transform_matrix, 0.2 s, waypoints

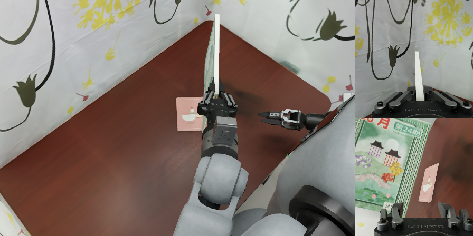R 254 -198 105, 84 45 -29, -8 -43 -90, 60. L 363 -86 284, 66 -72 -20, -74 -66 -7, 13. Camera 58 346 953, 37 -36 -85, -70 -72 0
right matrix: 0.529 -0.082 0.845 0.254 -0.784 -0.429 0.449 -0.198 0.325 -0.900 -0.291 0.105; gripper: 0.060
left matrix: 0.080 -0.744 0.663 0.363 -0.199 -0.664 -0.721 -0.086 0.977 -0.074 -0.201 0.284; gripper: 0.013

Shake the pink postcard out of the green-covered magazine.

right matrix: 0.530 -0.083 0.844 0.254 -0.784 -0.428 0.450 -0.198 0.324 -0.900 -0.291 0.105
left matrix: 0.063 -0.766 0.640 0.353 -0.218 -0.636 -0.740 -0.094 0.974 -0.093 -0.207 0.286; gripper: 0.000
